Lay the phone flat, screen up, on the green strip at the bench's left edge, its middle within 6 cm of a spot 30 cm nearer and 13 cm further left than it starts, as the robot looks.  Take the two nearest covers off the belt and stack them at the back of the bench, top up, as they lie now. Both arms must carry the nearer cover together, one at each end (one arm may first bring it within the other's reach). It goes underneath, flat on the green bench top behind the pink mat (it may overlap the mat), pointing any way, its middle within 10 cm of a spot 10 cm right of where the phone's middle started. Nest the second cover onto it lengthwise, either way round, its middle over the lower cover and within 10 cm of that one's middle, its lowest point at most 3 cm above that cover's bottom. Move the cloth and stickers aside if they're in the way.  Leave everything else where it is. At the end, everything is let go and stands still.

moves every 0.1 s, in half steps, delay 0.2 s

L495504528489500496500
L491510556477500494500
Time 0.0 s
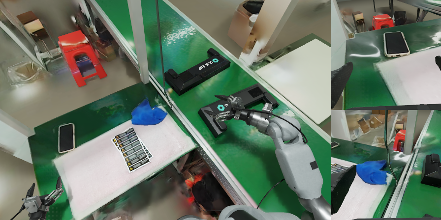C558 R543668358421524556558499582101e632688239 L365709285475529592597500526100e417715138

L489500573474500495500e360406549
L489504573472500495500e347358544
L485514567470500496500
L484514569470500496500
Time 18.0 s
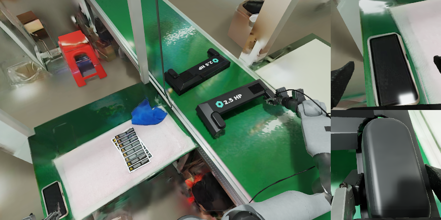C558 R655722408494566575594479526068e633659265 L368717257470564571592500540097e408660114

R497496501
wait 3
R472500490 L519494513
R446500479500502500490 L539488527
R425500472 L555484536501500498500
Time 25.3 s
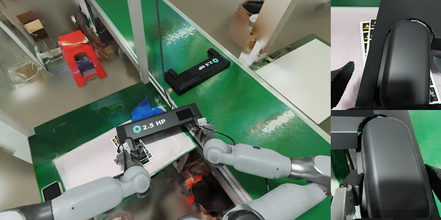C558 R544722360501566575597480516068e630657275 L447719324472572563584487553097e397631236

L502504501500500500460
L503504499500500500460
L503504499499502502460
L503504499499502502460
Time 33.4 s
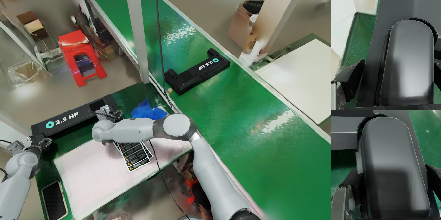C558 R420730383491567574593479530068e513650316 L329730333464574557576488564074e377651205

R500520500 L498516499
R497520497e503524503 L496514499
R495518496497498501490e503526503 L492514497
R496516492 L494510498
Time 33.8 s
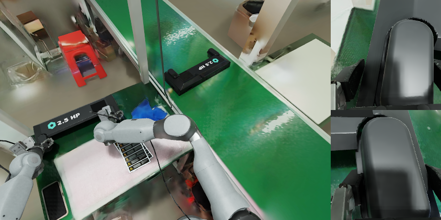C558 R420733385491566574593479530068e514652317 L330733334464574557575488564074e377651205

R496510494 L494510498
R496508494498498499533 L494510498499500502526
R496508494498498499533 L495508496497500501526
R497494478498498499529 L502494484497500501523
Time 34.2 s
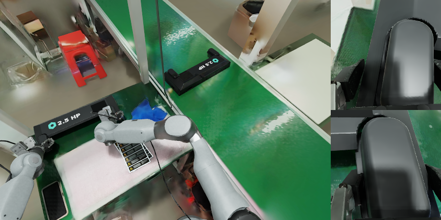C558 R420734385490567574593480530070e514654317 L330733334463573557576488564075e377651205

R496484456499496497511 L503474473499498502509
R495468443499494497500e513486505 L506458464
R494464439499494497500e515482505 L511452462
R495466443498494499500 L514452465
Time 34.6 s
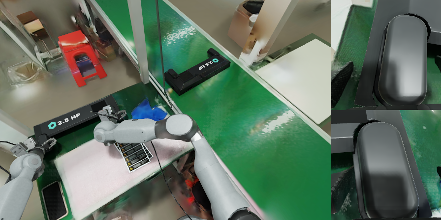C558 R422730382492566574594480528099e516652317 L333730330464574557576488564099e376650201

R492468444496492499500 L513456469
R494480456497494497500 L506468477
R493488466499494497500 L500480483
R492500474499494497500 L494492487
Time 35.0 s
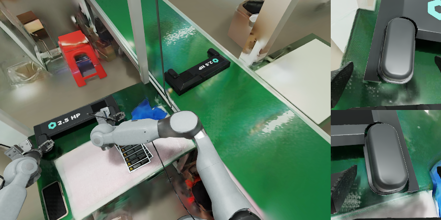C558 R422722375491567574594481528099e518649318 L337721325464574557576487564099e375647194

R492506480499494497500e497490497 L491498490
R495506485 L488500492
R495508485499494496500 L487500493
R491510482499494497500 L486500493
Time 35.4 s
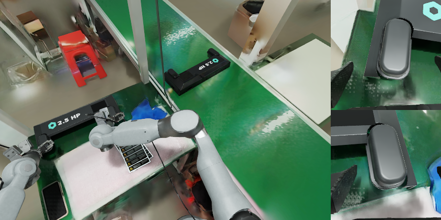C558 R422721374491567574594481528099e518647318 L337720325464574557576487564099e375646193

R491510482499494497500 L489502494
R491510482499494497500 L489502494
R493510485499494497500 L489502494
R493510485499494497500 L489502496
